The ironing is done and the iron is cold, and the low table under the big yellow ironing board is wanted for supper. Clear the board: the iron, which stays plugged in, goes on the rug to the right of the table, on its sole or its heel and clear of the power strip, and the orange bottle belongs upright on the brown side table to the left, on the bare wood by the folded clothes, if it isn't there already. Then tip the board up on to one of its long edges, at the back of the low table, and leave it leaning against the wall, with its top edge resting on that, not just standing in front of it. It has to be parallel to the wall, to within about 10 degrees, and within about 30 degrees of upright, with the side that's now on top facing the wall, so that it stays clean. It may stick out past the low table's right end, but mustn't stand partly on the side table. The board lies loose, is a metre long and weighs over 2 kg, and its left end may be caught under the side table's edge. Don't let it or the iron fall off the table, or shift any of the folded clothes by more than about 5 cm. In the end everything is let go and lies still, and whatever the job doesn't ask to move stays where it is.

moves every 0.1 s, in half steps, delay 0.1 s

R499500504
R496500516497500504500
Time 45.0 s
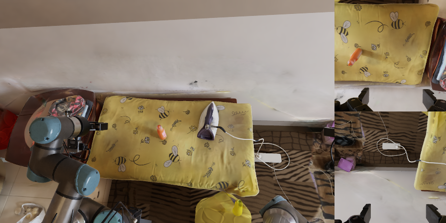C561 R622699326503588548400500506088 L394700345504589546401499510087

R491502533495502509500
R484504556490502513500
R472508581485504518500
R456516609481504521500
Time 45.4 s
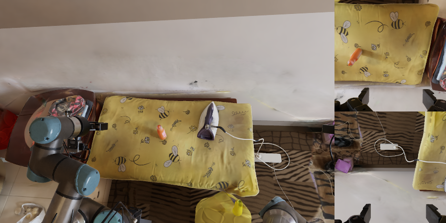C561 R621699330500589546400497507088 L394700345504589546401499510087

R436528634474506523500
R412544659471506522500
R381562679467508519500
R347584692463510515500
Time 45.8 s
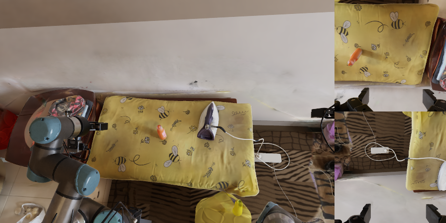C561 R614702344492593537401488509088 L394700345504589546401499510087

R371572651472508510500
R343590651471508506500
R313608649469508504500
R344590617476506501500
